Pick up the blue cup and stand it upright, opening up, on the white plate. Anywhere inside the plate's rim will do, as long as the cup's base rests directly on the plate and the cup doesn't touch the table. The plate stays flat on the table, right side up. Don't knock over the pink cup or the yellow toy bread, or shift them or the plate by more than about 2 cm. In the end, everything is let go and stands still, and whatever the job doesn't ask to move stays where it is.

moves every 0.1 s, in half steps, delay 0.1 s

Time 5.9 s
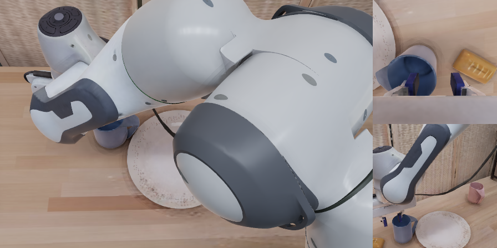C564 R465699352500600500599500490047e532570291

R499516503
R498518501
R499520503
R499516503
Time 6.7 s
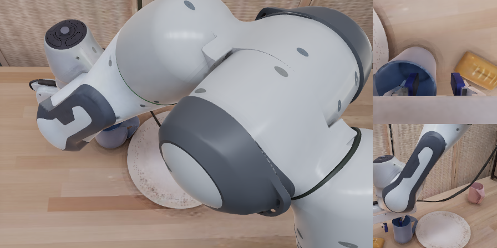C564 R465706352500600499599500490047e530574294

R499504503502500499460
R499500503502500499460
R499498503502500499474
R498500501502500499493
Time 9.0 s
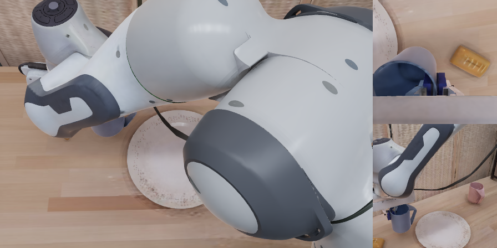C564 R465692352501600501599499490005e534567288

R500506500
R500494500
hold
hold
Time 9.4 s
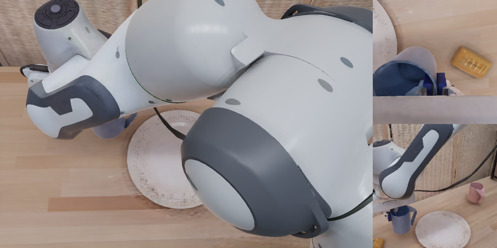C564 R465692352500600500600500490005e534568288

hold
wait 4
R518496494
R537494488
R558490480
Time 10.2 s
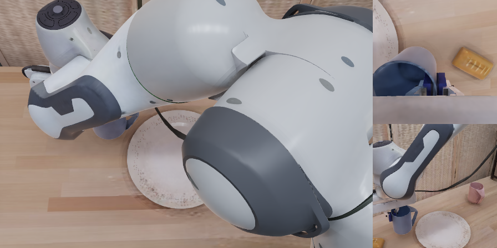C564 R468692351500600500600500490005e536566287

R565490476
R565494473
R565496476
R565496476
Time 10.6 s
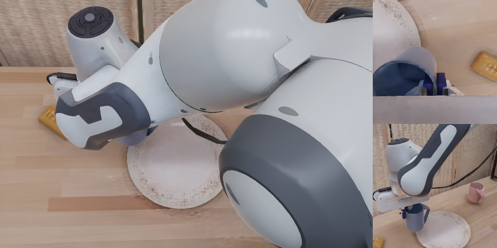C564 R481691347500600500600500490005e543561282

R565498476
R564502474
R565504476
R563510477
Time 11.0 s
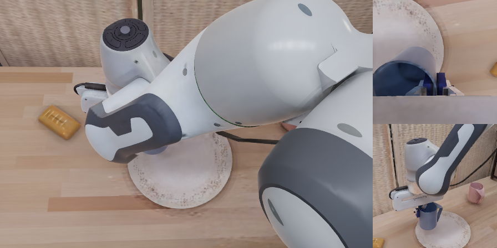C564 R495692342500600500600500490005e548558278

R561514478
R536510486
R526514489
R523518491
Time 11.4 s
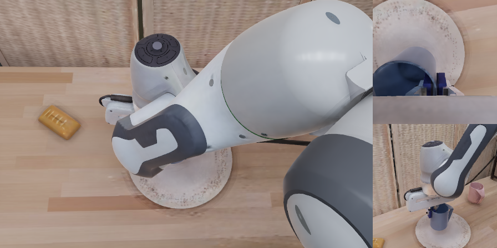C564 R503694339500600500600500490005e551556276

R524520490
R514522496
R506520499
R506520499
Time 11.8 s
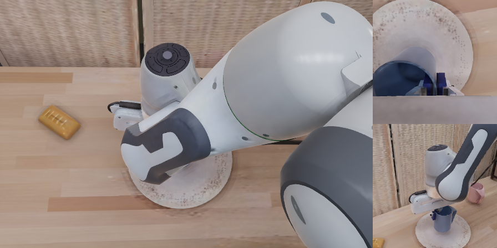C564 R507699337500600500600500490005e551557277

R504516500
R503512501
R500514500
R500516500
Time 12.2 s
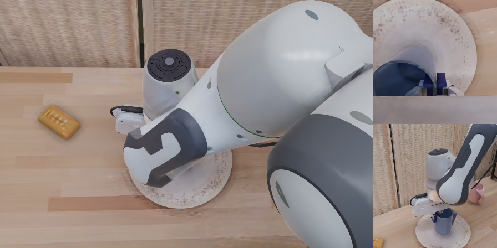C564 R508702337500600500600500490005e549558280

R501516502
R501512502
R499506503
hold
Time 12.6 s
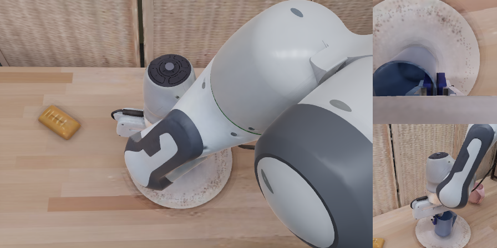C564 R508704337500600500600500490005e548559282

hold
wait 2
R502500499500500500520
R500500500500500500520
R500500500500500500514
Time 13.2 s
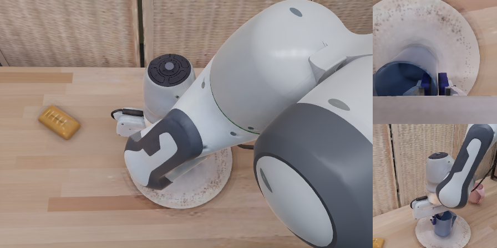C564 R508704337500600500600500490022e548559282

hold
hold
hold
hold
R500468500500500500532
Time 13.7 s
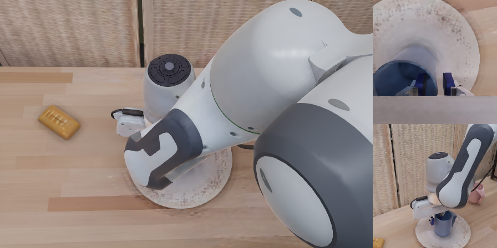C564 R508704337500600500600500490024e549558280

R500436500500500500532
R501396497500500500540
R503386494499500498527
R504434495497500499514
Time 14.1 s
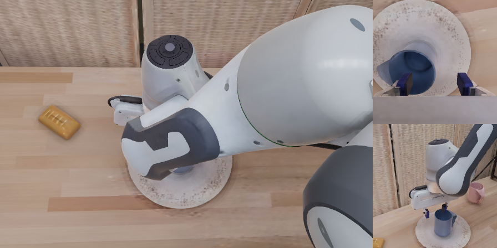C564 R507686337500600501600500490078e555554271

R503484498
R501516502
R499508503
R498496501
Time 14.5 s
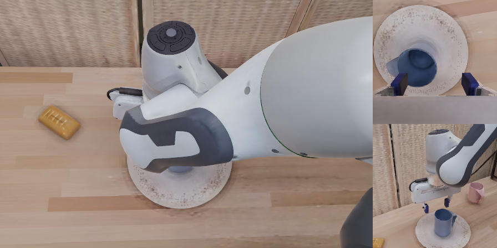C564 R508684337500600500600500490080e558553267

hold
hold
hold
hold
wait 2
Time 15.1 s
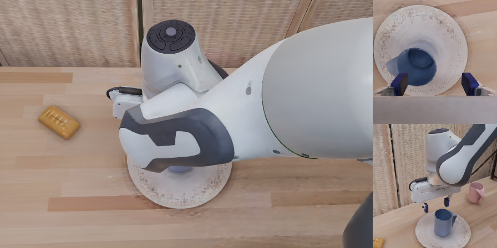C564 R508684337500600500600500490080e559553266

hold
hold
hold
hold
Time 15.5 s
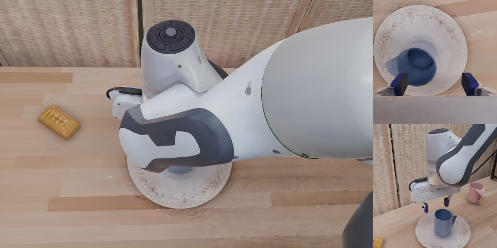C564 R508684337500600500600500490080e559553266

hold
hold
hold
hold
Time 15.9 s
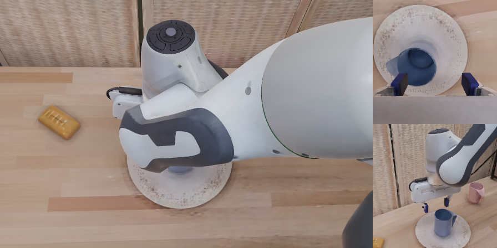C564 R508684337500600500600500490080e559553266

hold
hold
hold
hold
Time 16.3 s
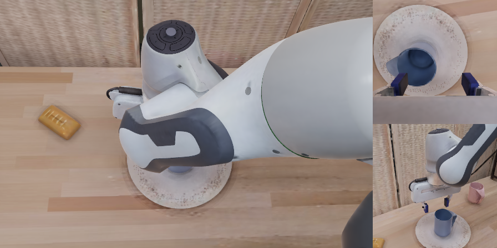C564 R508684337500600500600500490080e559553266

done
